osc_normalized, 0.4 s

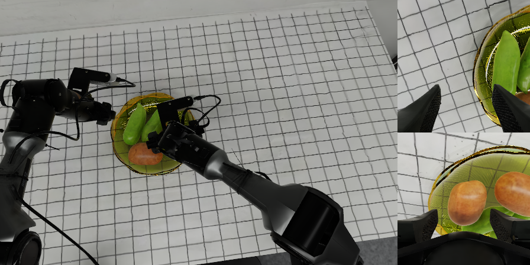R 373 32 84, 37 5 -93, -17 99 -1, 81. L 439 224 137, 24 -8 -97, -32 -95 0, 58. Camera 145 -3 751, 32 -4 -95, -13 -99 0

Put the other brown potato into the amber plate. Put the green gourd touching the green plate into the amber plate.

[0.043, -0.278, 0.120, 0.013, -0.008, 0.108, -0.66, 0.000, 0.000, 0.000, 0.000, 0.000, 0.000, -0.18]
